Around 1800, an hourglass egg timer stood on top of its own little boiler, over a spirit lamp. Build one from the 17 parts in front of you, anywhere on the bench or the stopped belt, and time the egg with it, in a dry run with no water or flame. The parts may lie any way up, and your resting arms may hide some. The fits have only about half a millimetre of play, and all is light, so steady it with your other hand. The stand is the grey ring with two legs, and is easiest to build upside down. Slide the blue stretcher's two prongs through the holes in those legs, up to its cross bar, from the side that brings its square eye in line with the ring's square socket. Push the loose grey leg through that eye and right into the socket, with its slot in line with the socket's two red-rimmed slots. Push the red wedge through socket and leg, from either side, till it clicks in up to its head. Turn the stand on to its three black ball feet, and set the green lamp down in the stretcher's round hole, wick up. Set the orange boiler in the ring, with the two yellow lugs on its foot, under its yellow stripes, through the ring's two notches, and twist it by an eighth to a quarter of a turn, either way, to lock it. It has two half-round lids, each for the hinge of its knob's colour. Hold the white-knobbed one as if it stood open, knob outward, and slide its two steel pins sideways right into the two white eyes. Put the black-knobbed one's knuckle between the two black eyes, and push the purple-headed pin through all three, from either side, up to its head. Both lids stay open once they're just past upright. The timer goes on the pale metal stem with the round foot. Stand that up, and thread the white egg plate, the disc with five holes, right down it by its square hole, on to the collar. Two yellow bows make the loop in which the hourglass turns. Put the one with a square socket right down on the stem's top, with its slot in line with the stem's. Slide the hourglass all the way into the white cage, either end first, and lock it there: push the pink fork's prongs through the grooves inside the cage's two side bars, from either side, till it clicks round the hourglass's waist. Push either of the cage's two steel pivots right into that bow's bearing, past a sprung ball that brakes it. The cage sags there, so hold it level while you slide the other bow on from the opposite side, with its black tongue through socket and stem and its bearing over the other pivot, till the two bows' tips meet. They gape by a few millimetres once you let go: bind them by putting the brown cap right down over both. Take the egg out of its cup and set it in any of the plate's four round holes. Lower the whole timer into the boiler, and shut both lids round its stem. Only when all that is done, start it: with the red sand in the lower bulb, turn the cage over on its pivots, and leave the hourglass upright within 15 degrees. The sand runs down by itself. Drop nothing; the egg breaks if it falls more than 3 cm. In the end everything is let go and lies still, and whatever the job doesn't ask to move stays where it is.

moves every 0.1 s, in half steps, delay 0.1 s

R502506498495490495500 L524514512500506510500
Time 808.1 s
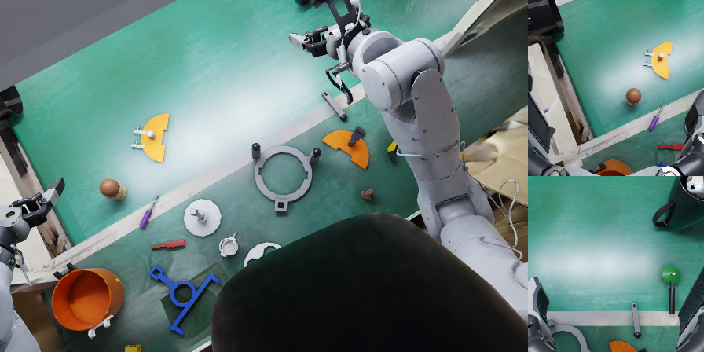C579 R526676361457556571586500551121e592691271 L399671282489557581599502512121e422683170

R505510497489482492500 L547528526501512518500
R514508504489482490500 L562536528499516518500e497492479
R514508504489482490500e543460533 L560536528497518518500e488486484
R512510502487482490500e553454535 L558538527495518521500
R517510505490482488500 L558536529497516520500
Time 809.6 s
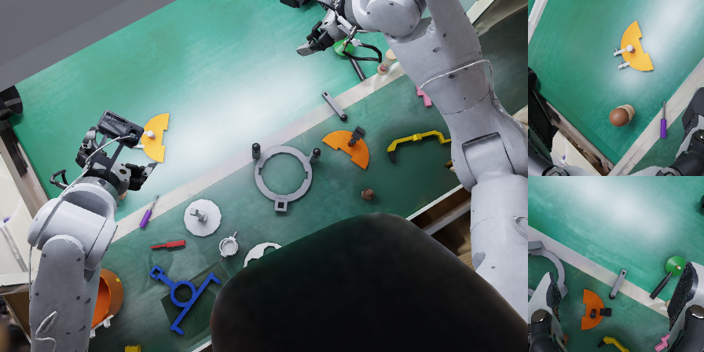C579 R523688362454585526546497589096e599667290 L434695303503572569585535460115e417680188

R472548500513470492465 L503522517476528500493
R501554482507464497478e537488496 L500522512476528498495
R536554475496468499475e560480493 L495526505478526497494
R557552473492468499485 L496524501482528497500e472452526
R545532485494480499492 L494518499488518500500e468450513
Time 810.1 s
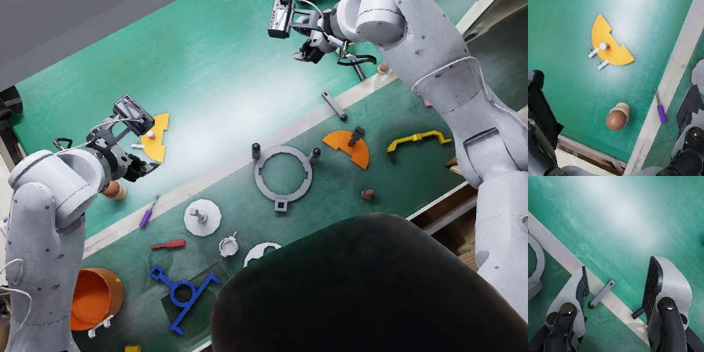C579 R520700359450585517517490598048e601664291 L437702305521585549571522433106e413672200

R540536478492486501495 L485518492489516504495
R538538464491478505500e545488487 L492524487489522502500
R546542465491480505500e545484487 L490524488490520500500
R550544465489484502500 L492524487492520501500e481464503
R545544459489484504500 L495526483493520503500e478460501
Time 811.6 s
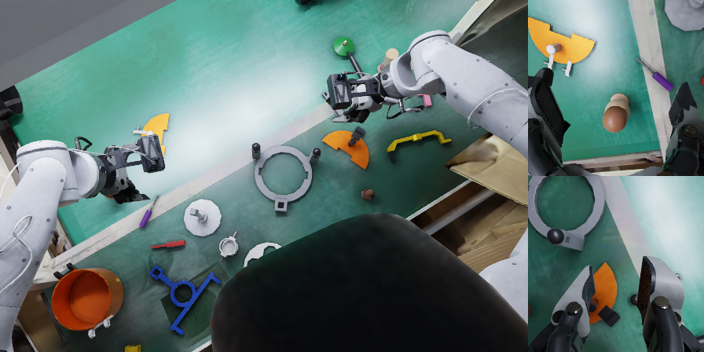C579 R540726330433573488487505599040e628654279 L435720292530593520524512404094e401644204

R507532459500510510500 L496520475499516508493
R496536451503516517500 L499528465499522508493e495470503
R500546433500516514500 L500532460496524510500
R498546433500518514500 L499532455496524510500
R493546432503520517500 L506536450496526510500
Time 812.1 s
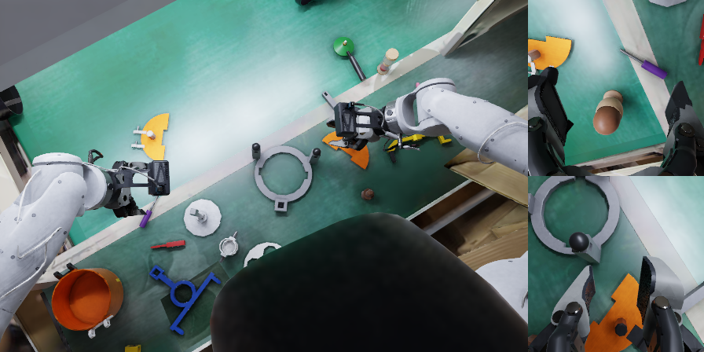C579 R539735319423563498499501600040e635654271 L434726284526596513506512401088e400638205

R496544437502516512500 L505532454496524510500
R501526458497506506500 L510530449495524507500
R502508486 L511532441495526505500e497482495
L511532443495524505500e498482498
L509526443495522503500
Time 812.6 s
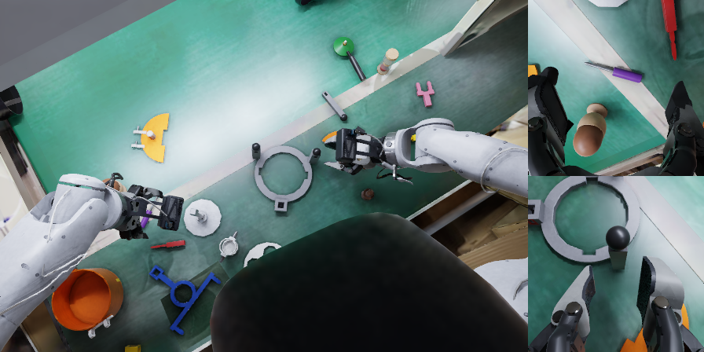C579 R538741310418557506508501600040e637655267 L436735271522598504482508402088e399636203

L514524439494522501500
L517528432492524501500
L519524428489524494500e498482500
L522520425487522490500e500474502
L515514431489520492500
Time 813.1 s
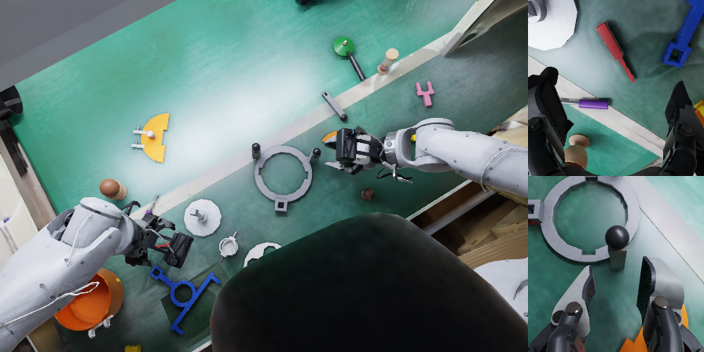C579 R538741310418557506508501600040e637655267 L441741255523597493462503407088e398634202

L521510430488520488500
L520506434488518486500
L515504444490514486500e501478506
L510502465493508491500e504476515
L504500472495508495500
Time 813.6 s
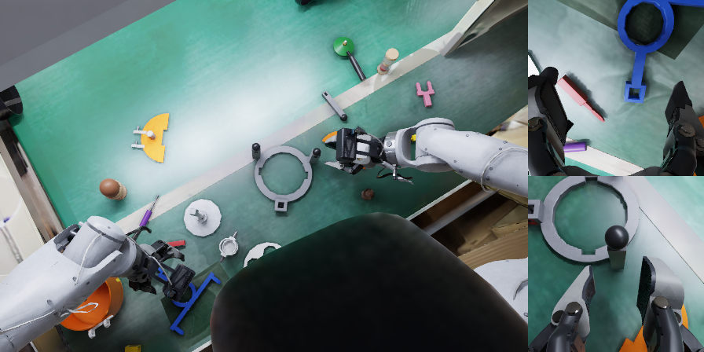C579 R538741310418557506508501600040e637655267 L446744239532593480449499414088e398630201

L508500473495508491500
L508500473495506491500
L505500481497504493500e504486513
L504500485497504495500e505482517
L500500486496506497500
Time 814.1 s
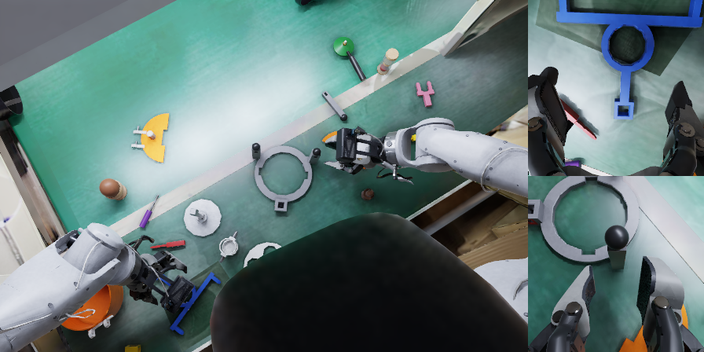C579 R538741310418557506508501600040e637655267 L448744233537589475444500417088e399628203

L502500488499504496500
L502500490499502496500
L502500488498502498500
L502500490498502498500e504490513
L501500494e504490513
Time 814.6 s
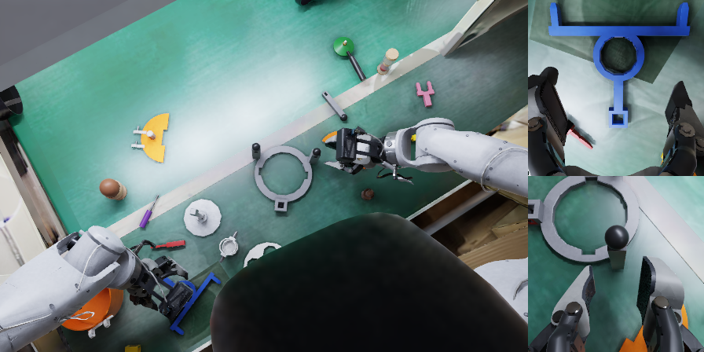C579 R538741310418557506508501600040e637655267 L449744230539588472442500419088e399627204

hold
hold
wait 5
R488524500 L511520494
R475544502 L518538487
R476536496 L517530484
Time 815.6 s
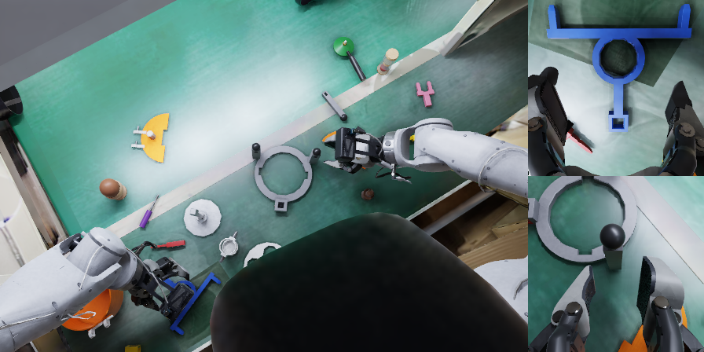C579 R537743311418557507509500600040e636656268 L449746229539588472442501419088e400627206

R478528497 L514528486
R482528499 L516532490
R482528497 L516532486
R486520496502500500500 L511520492
R490516498 L509516493
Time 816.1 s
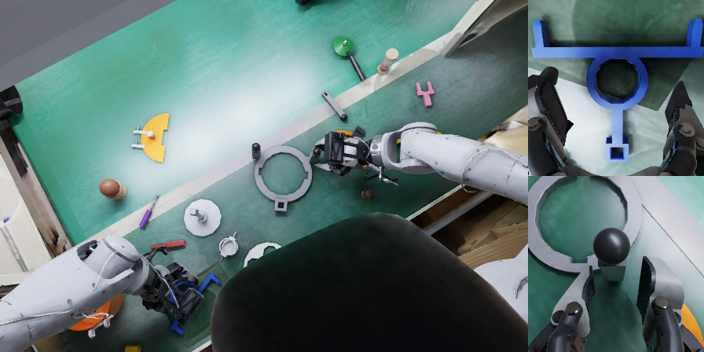C579 R533750311418557507509500600040e632662270 L453753226539588472441500419088e401632209

R491514494 L509516493
R492512497 L507514493
R492510497 L507512495
R494506497 L507512495
R496504497 L507512495
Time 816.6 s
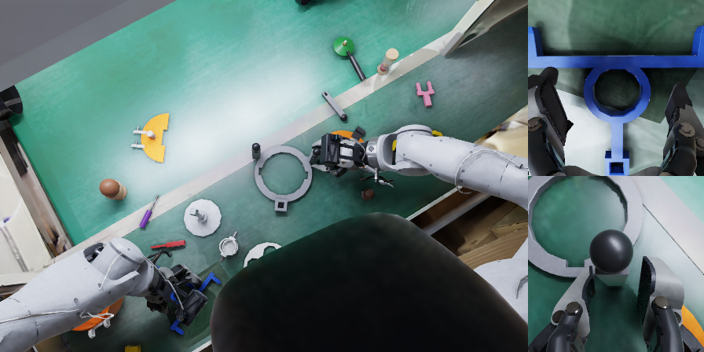C579 R531753311418557507509500600040e630664270 L454757225539588472441500419088e402634211

R498502498 L507512495
R499502496 L505508497
R499502496500498500468 L503504496498500500464
R499502496500498500468 L502502500500500500464
R498502498500500500480 L502500498500500500476
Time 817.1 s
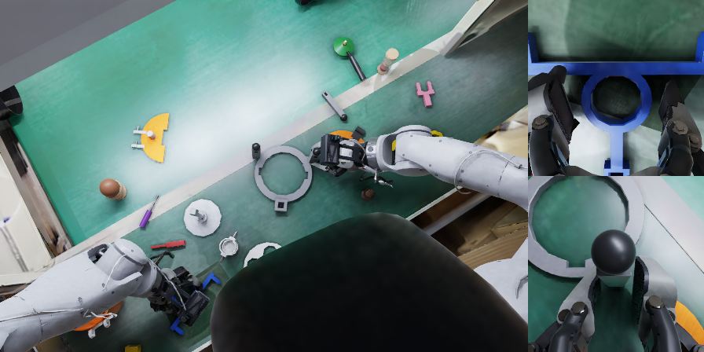C579 R531753311418557507508500600023e630664270 L455759225539587472441500419070e402636211

R498500500500500500492 L501500496500500500488
R498500500500500500492 L501500496500500500488
R500500500500500500492 L500500498498500500488
hold
hold
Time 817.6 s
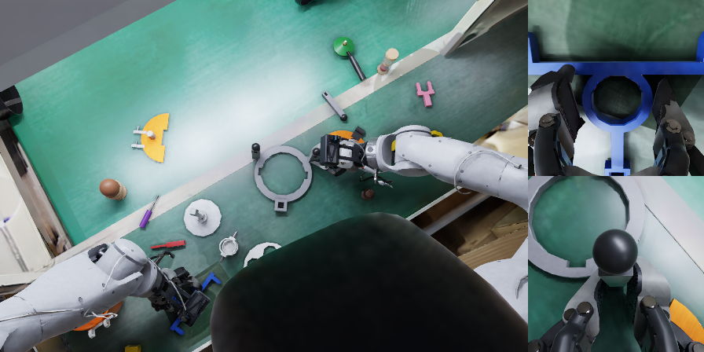C579 R531753311418557507508500600017e630665270 L455759225539587471441500419064e402636211

hold
hold
R500500500500512500490 L500472500
R500500502500526500490 L500444500
R503500496498528500490 L506428515502492498490
R503500494498524500490 L512428526500484498490
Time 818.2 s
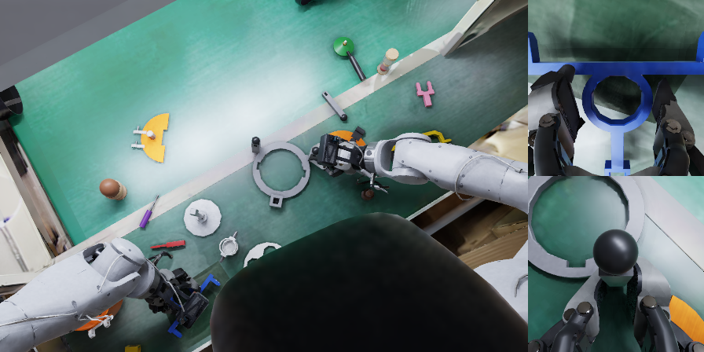C579 R531753312420557517520499598017e631664269 L455752224539587471442499419064e401632209

R503500496500518500490 L510444526500486500490
R503500496500508500490 L517448533500482500490
L524444538500474500490
L522450538500476498490
L524454538500476498490e504468503
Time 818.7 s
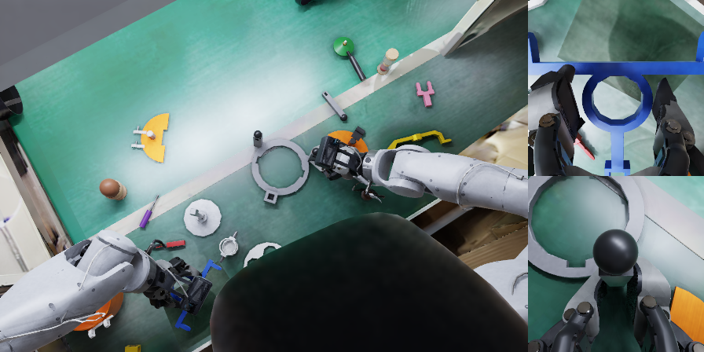C579 R531753311422557525530499595017e632664268 L460738231544587477458497409064e399626202

L528450543498470500490e507462509
L519460533500480502490
L525466536500478502490
L538464544498470502490
L529472535500480500490
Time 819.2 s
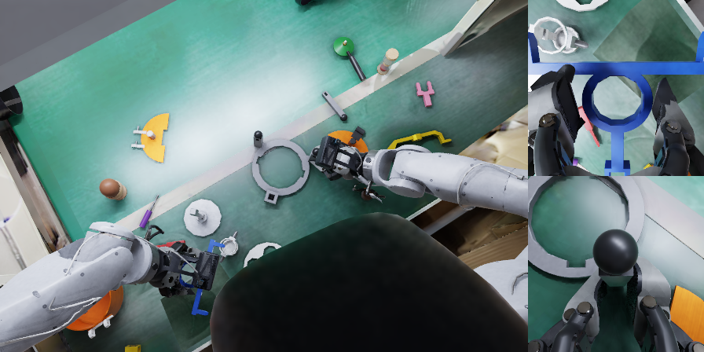C579 R531753311422557525530499595017e633664268 L466728241548586486482495402064e399620203

L529476533500480500490
L538476544500468502490e512478526
L546476552502466502490e515480533
L543480547499466504490
L543484545499464504490
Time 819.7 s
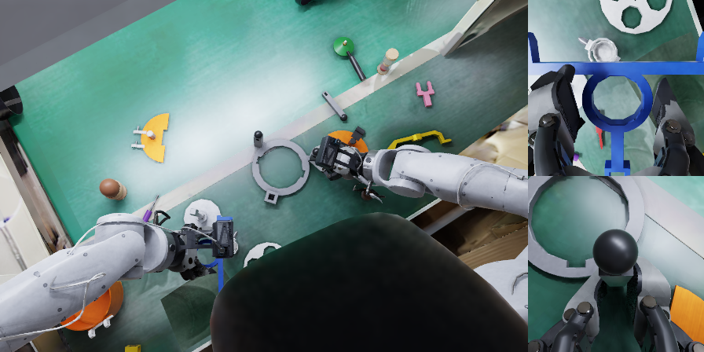C579 R531753311422557525530499595017e633664268 L475723252549587500510494401064e402617209

L543488547501466504490
L542492543504468503490
L540494541504466503490e510518526
L539498536504466503490e510524528
L539500536504466503490
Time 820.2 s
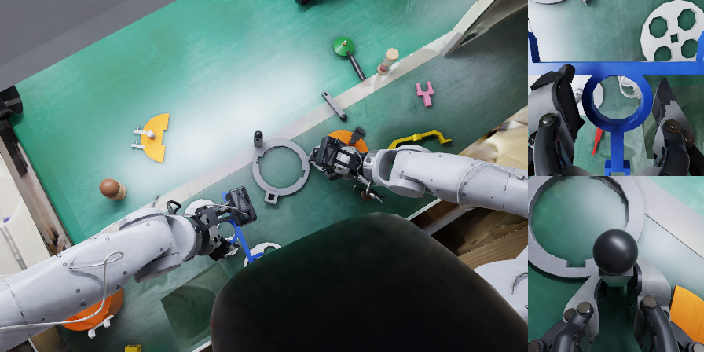C579 R531753311422557525530499595017e633664268 L484721265542589518543497410064e405618217

L539504536504466503490
L538508538504466501490
L538518538504466501490
L538524542504464501490
L541530545502466498490e534564544
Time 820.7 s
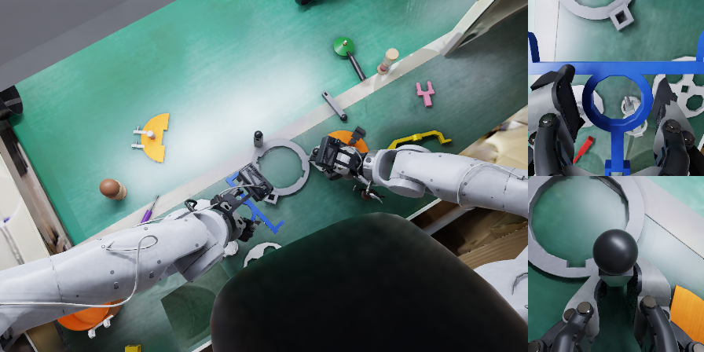C579 R531753311422557525530499595017e633664268 L493724275531589534571502430064e411625227

L543536545503468496490e536572540
L530526527501480496490
L530528525501480496490
L532536541502472498490
L533532532500478498490
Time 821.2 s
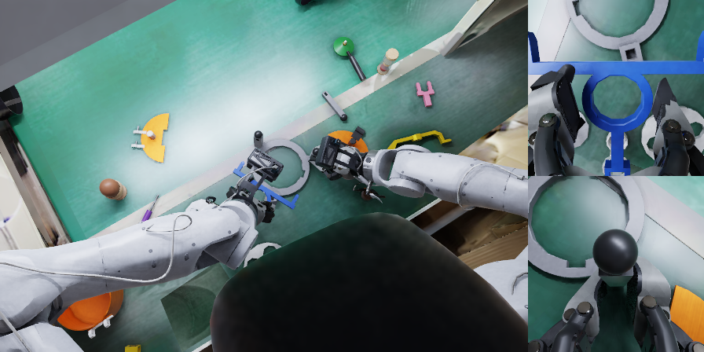C579 R531753311422557525530499595017e633664268 L500732285522588542587502450064e419638235

L532532531501482496490
L529532537503480496490
L527532533500482498490
L524526526500484498490
L512512516500492498490
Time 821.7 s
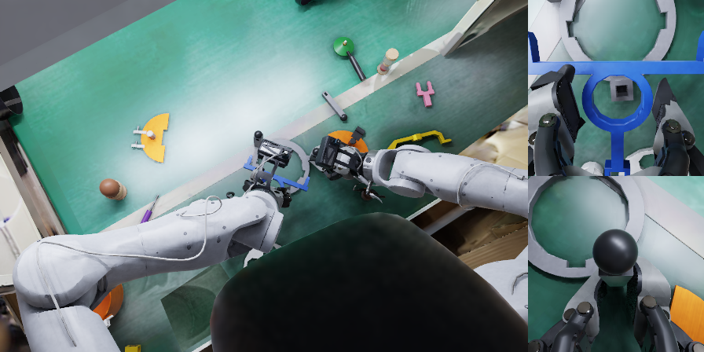C579 R531753311422557525530499595017e633664268 L507740293516587546594501466064e429650240

L510504516
L506500523502498500490
L508498526
L507500519
L505500517
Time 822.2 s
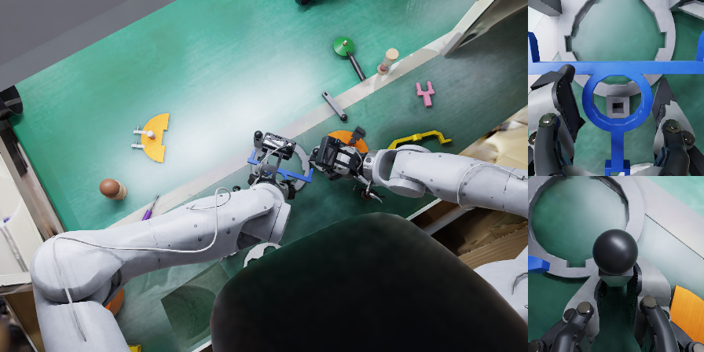C579 R531753311422557525530499595017e633664268 L510741297515587547595500468064e433652242

L504500515
L504498513
L504498513
L504498513
L503498509
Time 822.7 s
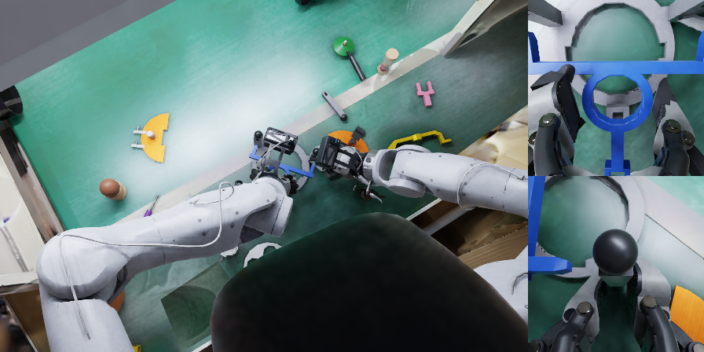C579 R531753311422557525530499595017e633664268 L511742300515587546595500468064e434652243

L501498504
L501498504
L499498504
hold
hold
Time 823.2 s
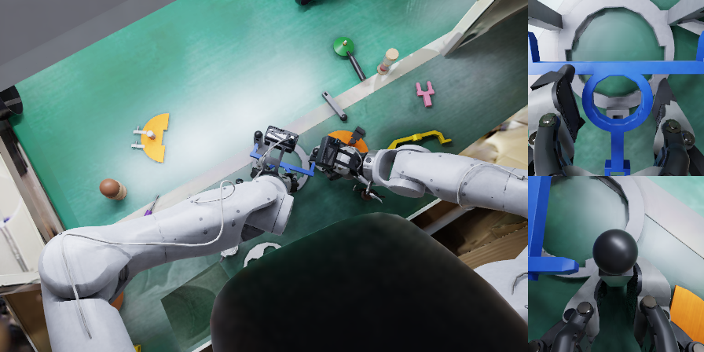C579 R531753311422557525530499595017e633664268 L511742301515587547595500468064e435652243

L499496504502496500490
L499496506502494502490
L503498507
L503498509
L502498512
L504498515
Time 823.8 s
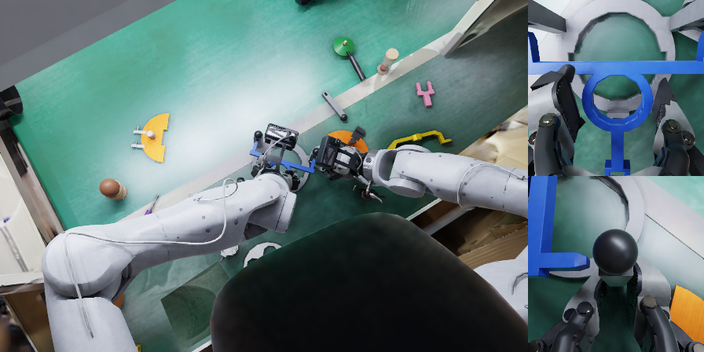C579 R531753311422557525530499595017e633664268 L511741302514587547596501471064e436652244

L502500514
L502500514
L502498512
L504498515
L502498511
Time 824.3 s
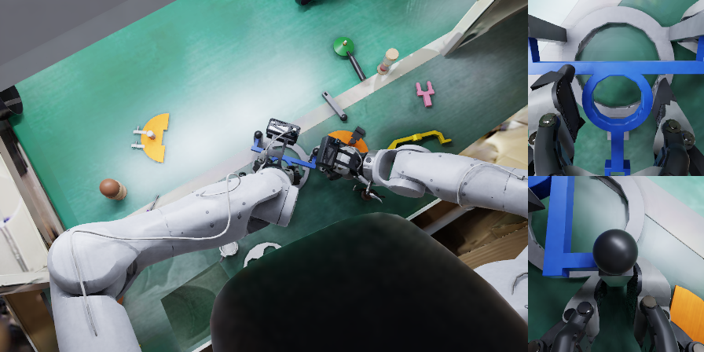C579 R531753311422557525530499595017e633664268 L512741305513587547596501471064e438652245

L502498511
L502498512
L504498515
L502498511
L502498511
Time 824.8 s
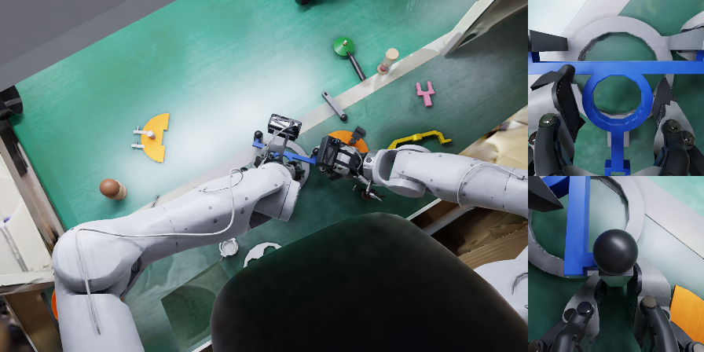C579 R531753311422557525530499595017e633664268 L513741308513587547596501471064e440652245

L502498512
L504496515
L502498511
L501498506
L499498504
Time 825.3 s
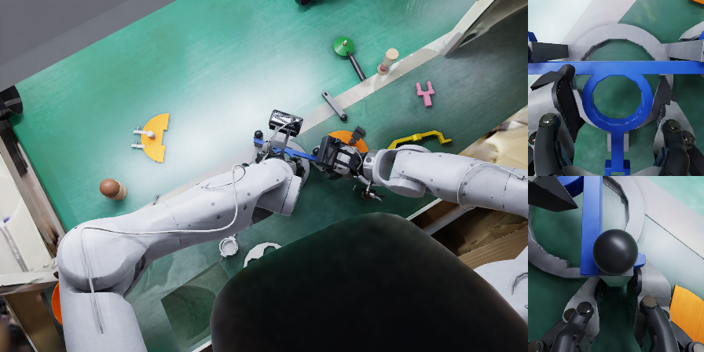C579 R531753312422557525530499595017e633664268 L513741310513587547596501471064e441652246

L499498504
L500498502
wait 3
R498500500500500500523 L500498502502498500514
R498500498500500500523 L500498502502498500511
R498500498500500500517 L500500498500500500508
L501504496
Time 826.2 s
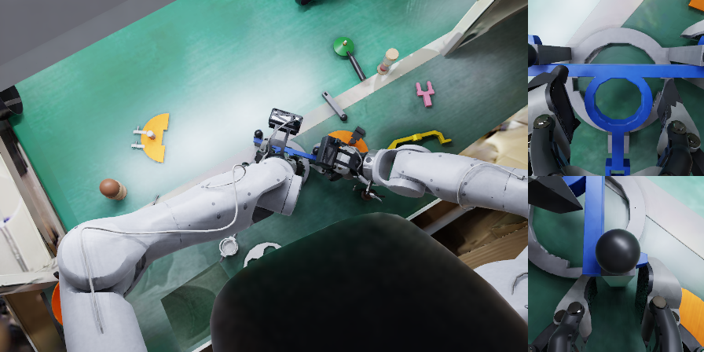C579 R531753311422557525530499595037e633664268 L513741311513586549596502472074e441652246

L501504496
hold
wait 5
R519476495 L493478481
R536454490 L488456464498500500500
R542456503503492496500 L472448461498508502500
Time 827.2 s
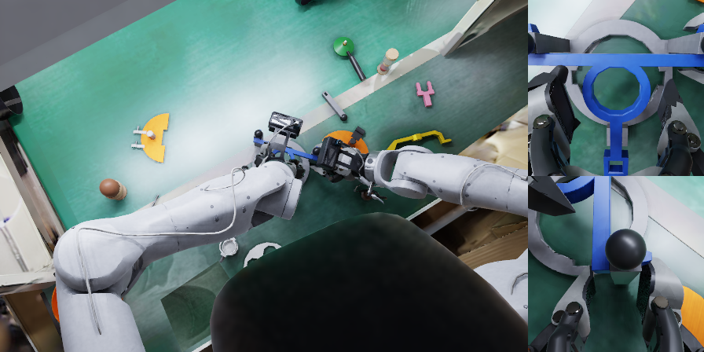C579 R533750310422557525530500595039e634662267 L513739307513587548596502472074e439651245

R534468514507482495500 L457452465499516504500
R527474522509484493500 L454460470501516506500
R520484525509484493500 L450466472501518506500
R512490526509480493500 L444468469499522508500
R511494532509478493500 L434470469498522510500
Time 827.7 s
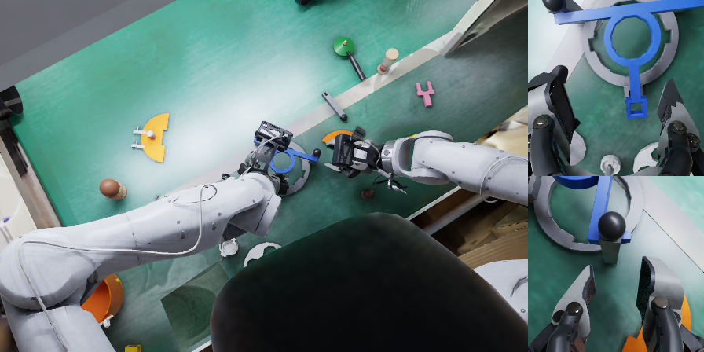C579 R539745311422560515515494599039e638655266 L503729298516588544591504458074e427640241

R504494525507486497500 L456478483501514506500e462474472
R504492525509488497500 L456480483499512506500e462478470
R505494521509480495500 L450478470495520505500
R507494530509478495500 L436472470497522508500
R504494525507488497500 L456482483499512506500
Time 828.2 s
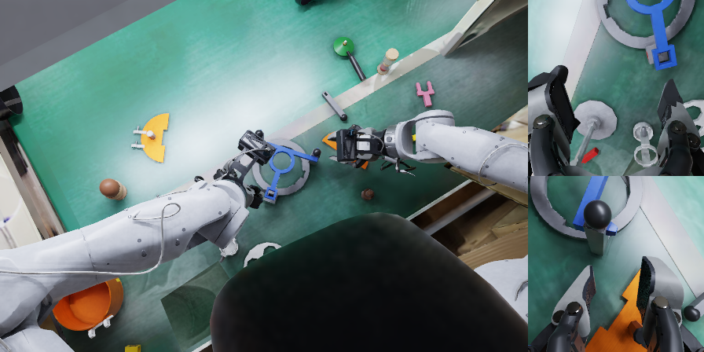C579 R541744315423563505497488599039e636656269 L490724290518591538581508442074e417630234

R504494525507486497500 L458484483497514508487
R506494523507478497500 L448484472494522509487
R507492532509478497500 L435480474496520510491
R505492531511478498500 L434484471494518511486e467480452
R505494531511476498500 L432484471492520513488e471484453
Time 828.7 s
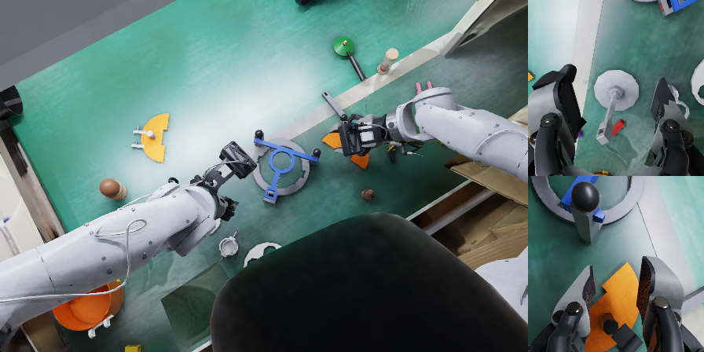C579 R543744320425566495478483596039e632658272 L478720283517593531569511429060e410622225

R507494532509476497500 L435486474492520513492
R505494531509478497500 L433492475494516515481
R505494533510478500500 L431500473494514515482
R505494531510478502500 L429504473491516517489
R502496523506488501500 L456502485494510511500
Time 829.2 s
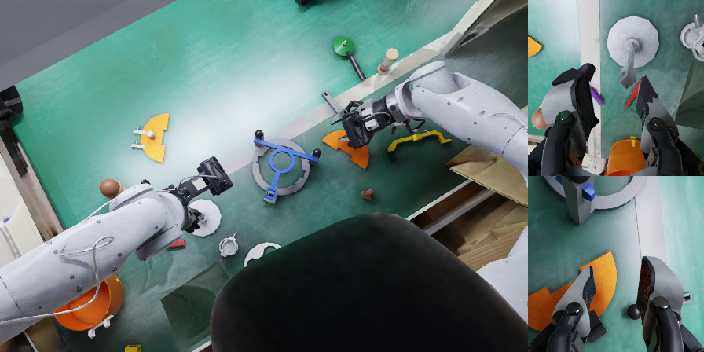C579 R545743326428568484457475587039e626660278 L461719275509597521554513417034e405619216

R501498520508488503500 L468520483495510505500e490516484
R502498523511482506500 L468542471493518505500e488526484
R504498529513482506500 L464556462491518507500
R499496520509490506500 L479534477493510503500
R496498512511494506495e494490509 L488536476494512501500
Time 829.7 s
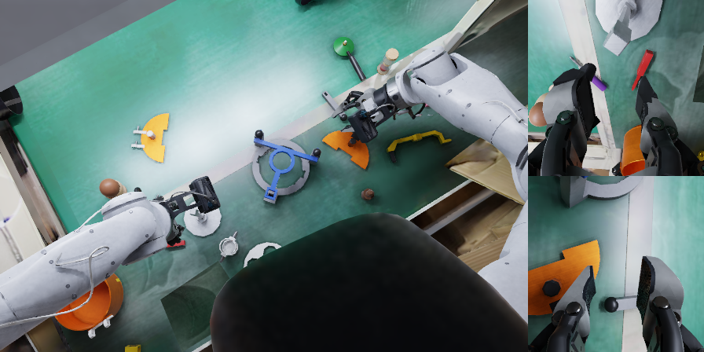C579 R546742331428567480447466577039e621660282 L453727269505599514542511410033e403621213

R496498510519490509500e499492506 L489550470492522501500
R500498510521488509500 L486564459488524500500
R501498508519488507500 L490564462490522500500
R502500502519486505500 L490564462490524500500e501538504
R500498502519484505500 L492562462488524498500e501540504
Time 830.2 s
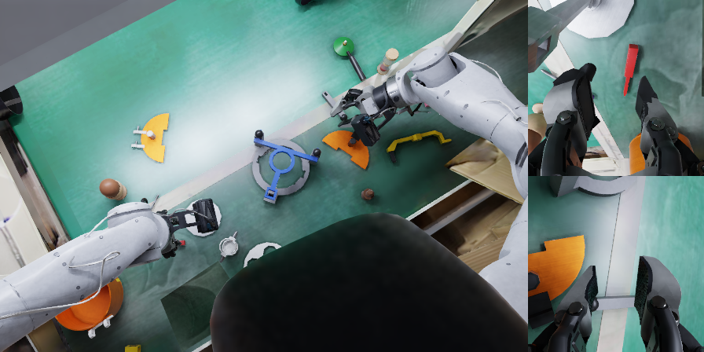C579 R544742333425564483442450564034e620659283 L450740261507600506523504403033e403626214

R502496502522480501500 L495536479494510499500
R501496504526476500500 L499510496
R499494504528474500500 L502500502
R502496502527472498500
R504496503527472498500
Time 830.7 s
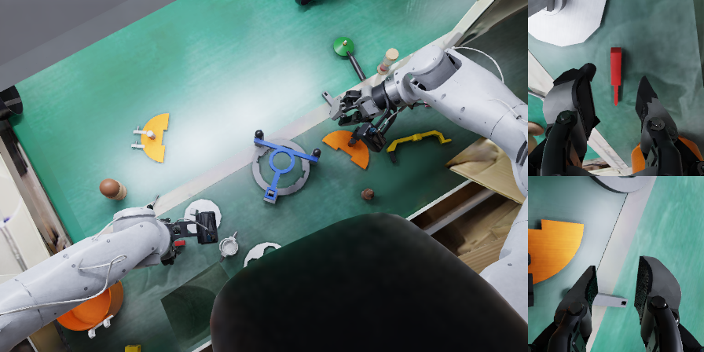C579 R544742334428567482432437538034e620658284 L449747257507600501516500401033e403630215

R503494507527472496500
R505496505525472496495
R505494507527472496495
R505498505527472494500
R507496505528472492500
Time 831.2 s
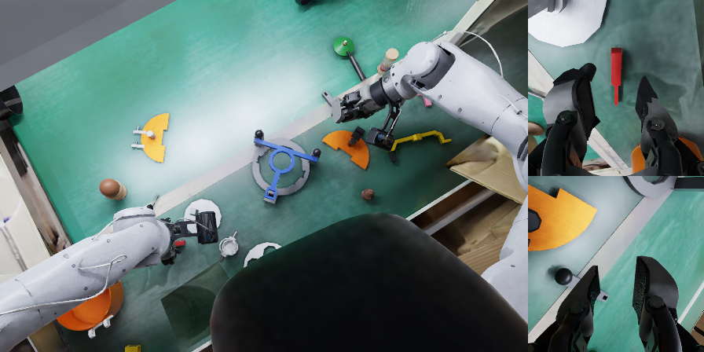C579 R546742334436575482424435502030e619656285 L449747257507600501516500401033e403630215

R511498506528474492500
R513498508528474492500
R515500506528476490500
R515500508528478488500
R519502505528478488500
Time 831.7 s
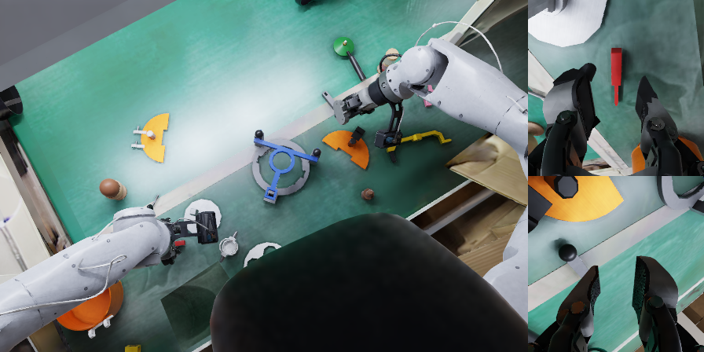C579 R548743336447584488422446468030e621653285 L449747257507600501516500401033e403630215

R521502505530480487500
R526506504531486485500
R524506504527492486500
R520506501518494489500
R516504501514498490500
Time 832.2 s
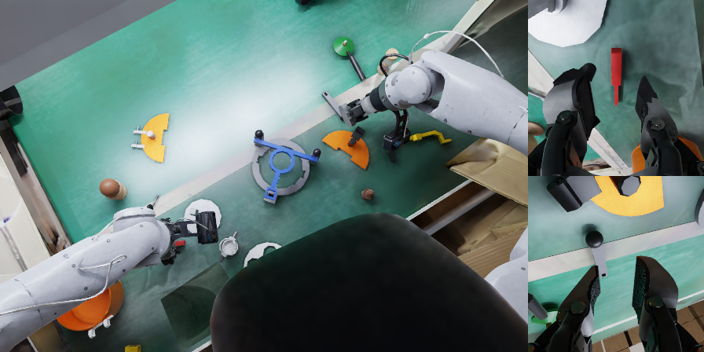C579 R553745337458591503423467446030e626649282 L449747257507600501516500401033e403630215

R514504502512500490500e506480501
R514504500509500491500e504476503
R514502504511500492500
R514502504511500492500
R512502502509502491500
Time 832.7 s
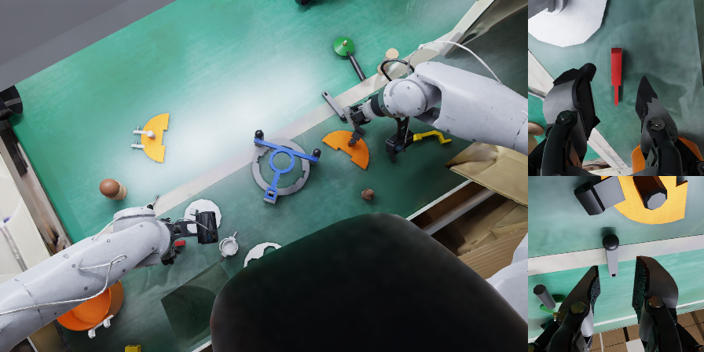C579 R556746337466593513421479442030e627646282 L449747257507600501516500401033e403630215

R508500501505502495500
Re497488504
R504498503e497488506
R501496504
R497496504
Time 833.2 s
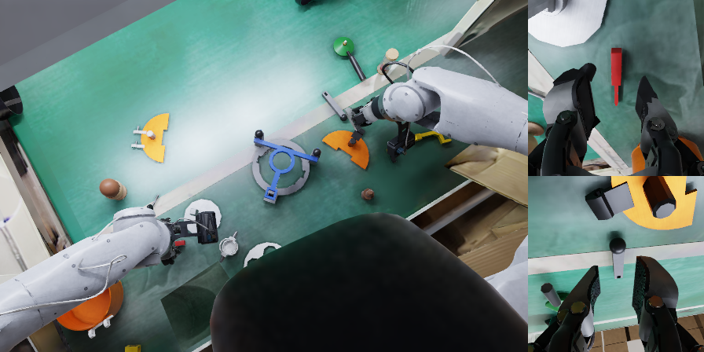C579 R558747337469594516420483442030e627645282 L449747257507600501516500401033e403630215

hold
hold
hold
R495518505 L500520500
R489534506 L500534500
R488536502 L498536498
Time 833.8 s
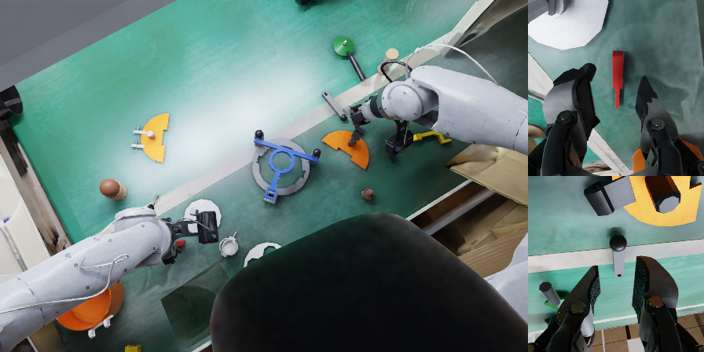C579 R557748338469594516420483443030e626645283 L449749257507600502516501401033e404631216

R490530500 L498530498
R493524503e475490520 L500526500
R494522501e474484522 L500522498
R497514506 L500516498
R495510505 L498514498
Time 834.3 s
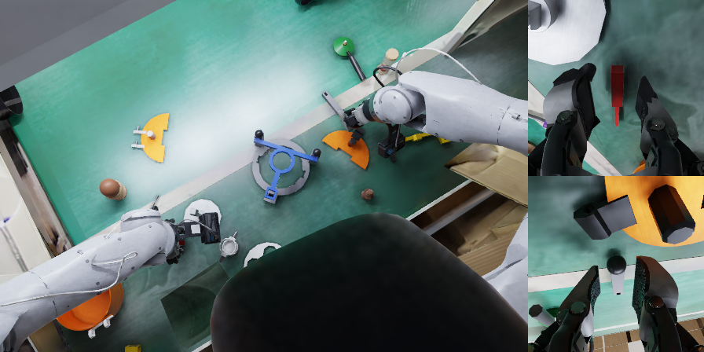C579 R555755339469594516420483443030e620646287 L450755257507600502516500401033e405635218

R497508504 L498510500
R498510500 L498510500
R498512502e482488513 L498512500
R496512501e477484517 L498512500
R499506504 L498508500
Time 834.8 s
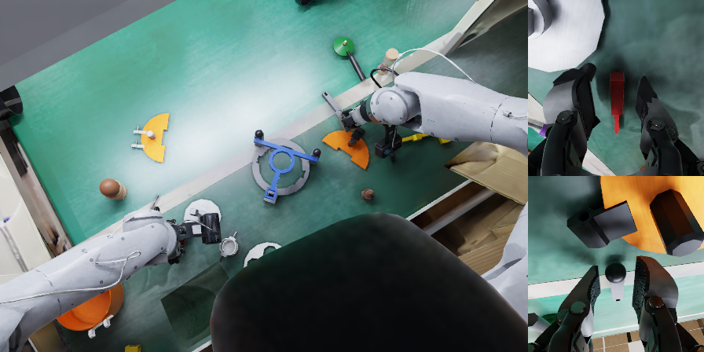C579 R554757339469594516420483443030e618645289 L450758257507600502516500401033e406637219

R499500504500498502479 L498504500500502500472
R500500500500500502479 L498502500500502500472
R502500502500500500487 L498502498498500500484
R502500500500500500492 L498500500500500500495
R502500500500500500492 L498500500500500500495
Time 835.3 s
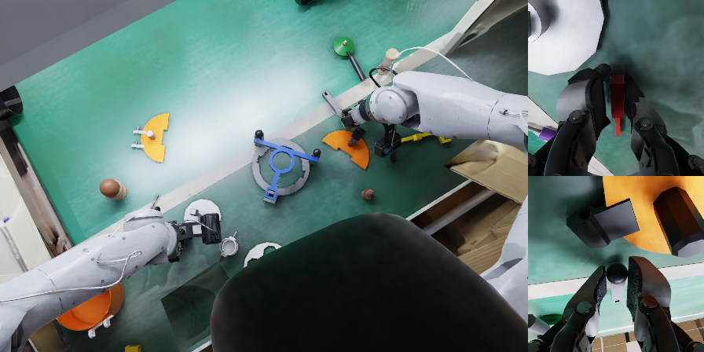C579 R553758339468594515420482442018e616644290 L450759257508600501515500401011e406637219

R502500500500500500492 L498500498500500500495
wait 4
R501472506 L501472494
R502444514 L502442490
R486428514499512508490 L503422505498494489490
R473426504496522515490 L501418516495488481490
